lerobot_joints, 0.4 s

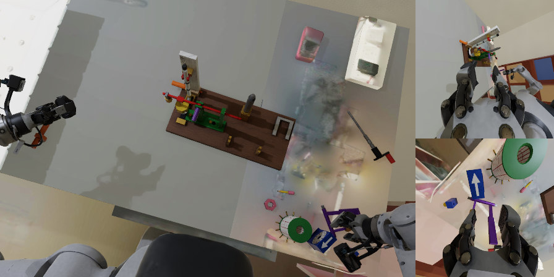R joints -84 36 69 -108 -120 -34 -65, 263 -414 129, -17 26 -95, 62 78 10, 50. L joints -52 25 30 -98 -50 -8 -64, 387 432 302, 68 -69 -25, -19 -49 85, 32. Camera 242 4 1031, 21 6 -98, 26 -97 0
{"right_j1.pos": -83.8, "right_j2.pos": 35.6, "right_j3.pos": 69.5, "right_j4.pos": -108.2, "right_j5.pos": -119.7, "right_j6.pos": -34.2, "right_j7.pos": -64.7, "right_grip.pos": 42, "left_j1.pos": -51.8, "left_j2.pos": 25.5, "left_j3.pos": 30.3, "left_j4.pos": -97.6, "left_j5.pos": -50.1, "left_j6.pos": -8.4, "left_j7.pos": -64.3, "left_grip.pos": 26}

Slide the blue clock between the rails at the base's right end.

{"right_j1.pos": -84.3, "right_j2.pos": 36.9, "right_j3.pos": 67.9, "right_j4.pos": -112.9, "right_j5.pos": -122.2, "right_j6.pos": -34.4, "right_j7.pos": -60.7, "right_grip.pos": 43, "left_j1.pos": -51.8, "left_j2.pos": 25.5, "left_j3.pos": 30.3, "left_j4.pos": -97.6, "left_j5.pos": -50.1, "left_j6.pos": -8.5, "left_j7.pos": -64.4, "left_grip.pos": 26}
